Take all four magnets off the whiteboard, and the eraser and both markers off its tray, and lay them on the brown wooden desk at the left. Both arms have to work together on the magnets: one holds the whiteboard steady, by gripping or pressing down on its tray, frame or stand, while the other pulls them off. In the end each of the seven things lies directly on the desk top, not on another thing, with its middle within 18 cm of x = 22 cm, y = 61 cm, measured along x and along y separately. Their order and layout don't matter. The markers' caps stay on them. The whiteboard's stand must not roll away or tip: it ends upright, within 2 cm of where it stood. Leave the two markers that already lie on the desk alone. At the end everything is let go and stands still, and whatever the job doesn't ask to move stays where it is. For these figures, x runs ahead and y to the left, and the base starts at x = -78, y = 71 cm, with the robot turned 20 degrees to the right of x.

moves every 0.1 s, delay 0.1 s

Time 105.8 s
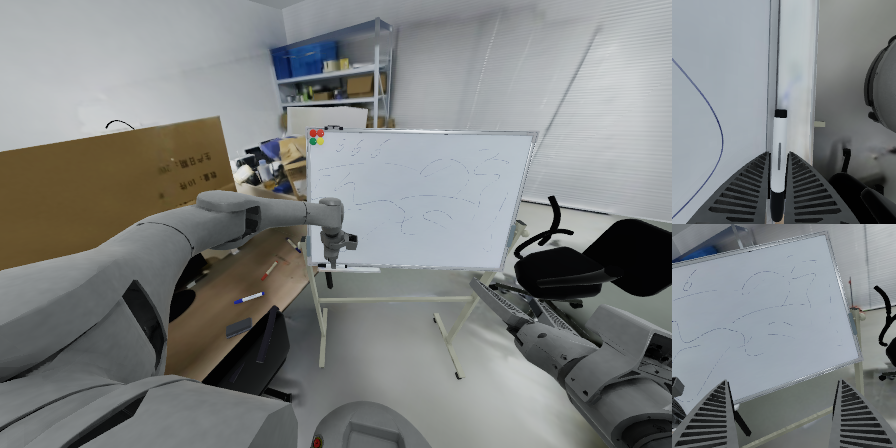C535 R583603318515535593592529474119e586552157 L484669406494597523496523403019e443542334 E512536

L500504499
L500504498500500500495
L500504498500500500495
L499501497500500500492
L499500498499500500493
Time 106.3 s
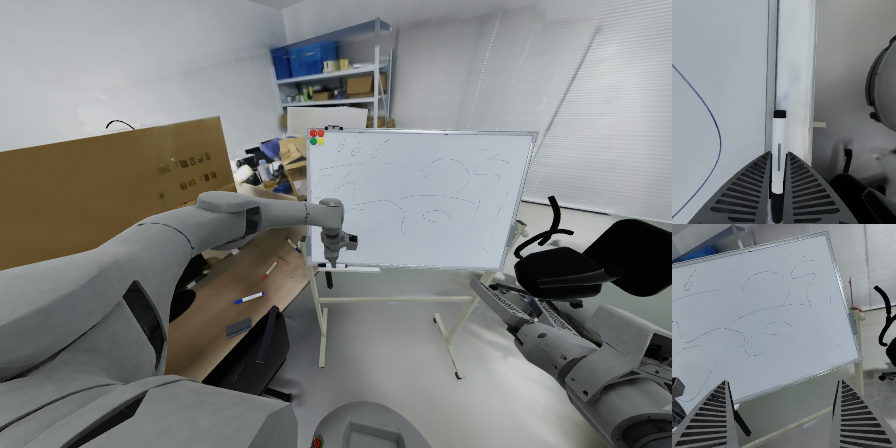C535 R583603318515535593592529474119e586552157 L484670406495597524496524403015e443542334 E512536

L498500498499499500493
L499501498499499500495
L499501498500499500495
L499497496500499500505
L500493494
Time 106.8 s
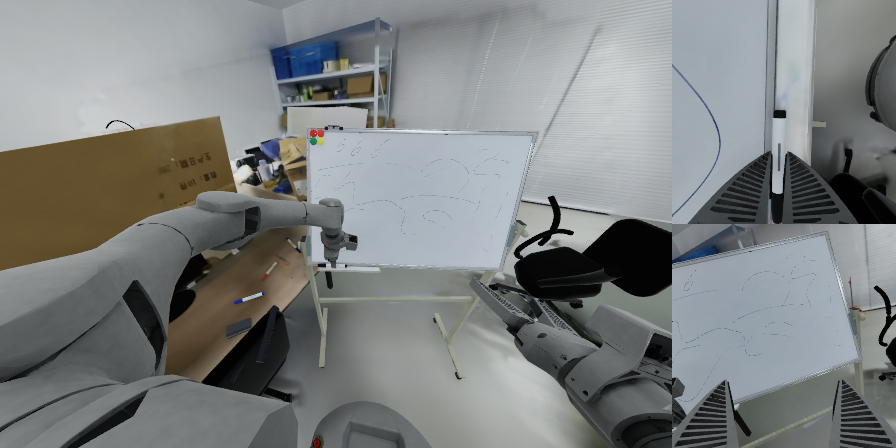C535 R583603318515535593592529474119e586552157 L484669406494597524496524403014e442542334 E512536

L500485493
L501478493
L501474492
L501473492
L501483496
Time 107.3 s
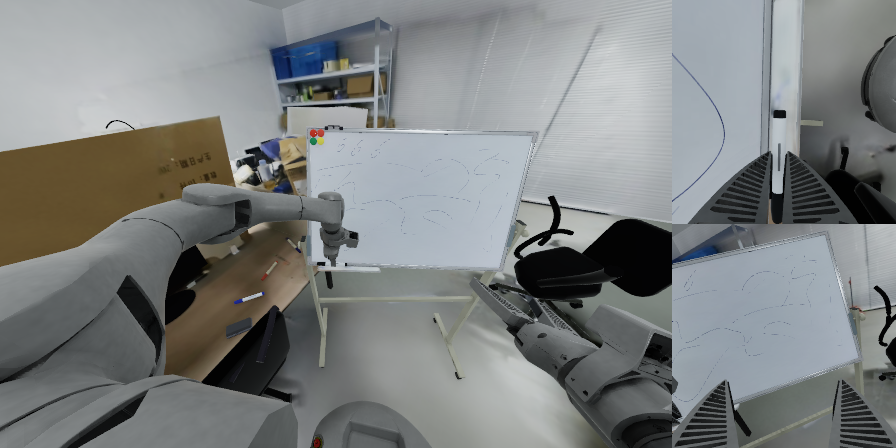C535 R583603318515535593592529474119e586552157 L485660401494597523496523403014e438537334 E512536

L500493500
L500498499
hold
hold
hold
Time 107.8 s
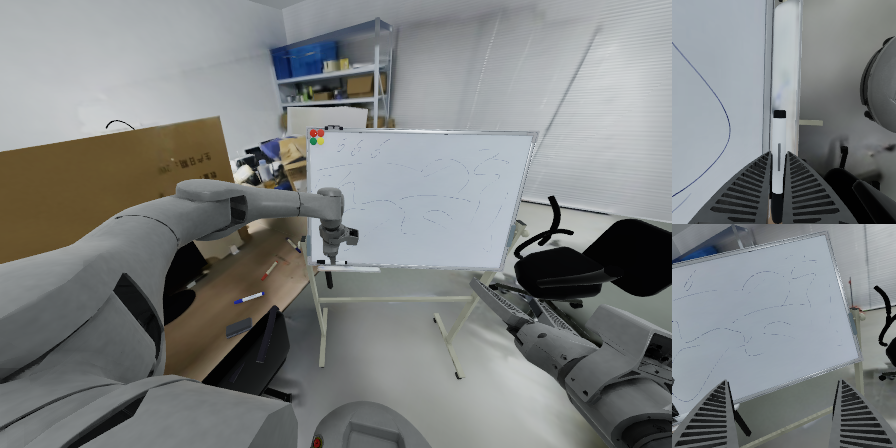C535 R583603318515535593592529474119e586552157 L484658401494597524496523403014e437535333 E512536

hold
hold
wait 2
L495501498499501501500
L489503496498502502500
L486504496497503502500
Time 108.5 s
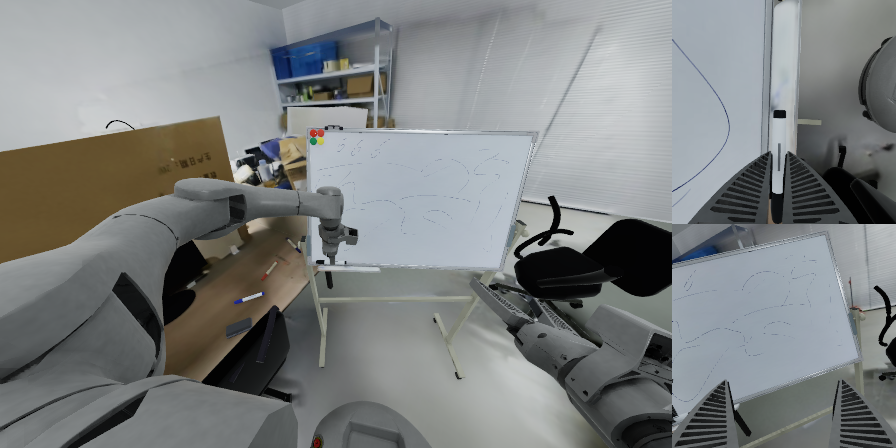C535 R583603318515535593592529474119e586552157 L483658400494597522496522403014e437535333 E512536

L486503498498503502500
L486502499499503503500
L486503498498504503500
L487503498498504502500
L489502500
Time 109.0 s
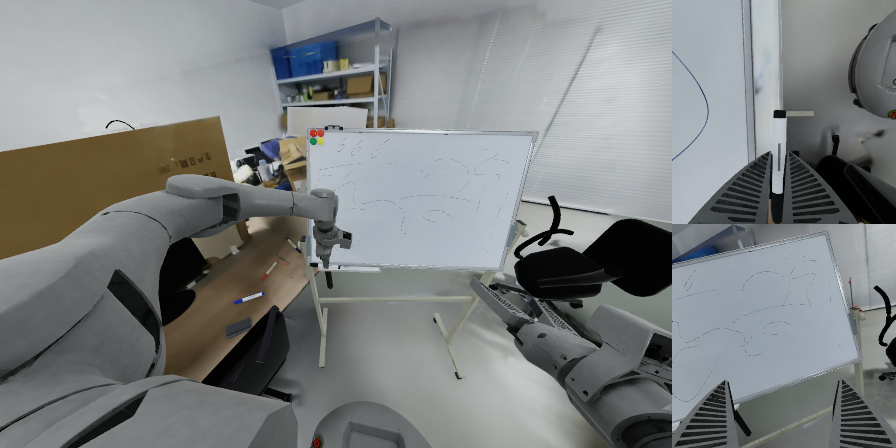C535 R583603318515535593592529474119e586552157 L476660397491598518491517402014e435533333 E512536

L489502499499502502500
L487504497498503503500
L486503498498503503500
L485503498498503502500
L485503498498503502500
